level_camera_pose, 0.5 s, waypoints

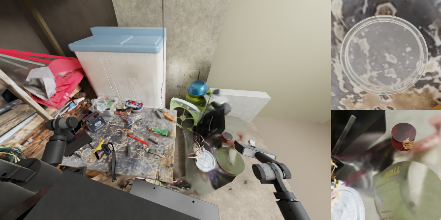R 527 672 353, 20 66 72, 95 4 -29, 86. L -550 725 331, 0 100 1, 66 0 76, 77. Base. Head 16 44. Camera 745, 0 70 71, 100 0 0
R632668338520566572595504471086 L362681333500600501566500576077 B500500500 E500500

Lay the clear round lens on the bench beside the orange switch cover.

L362682332500600501566500576049
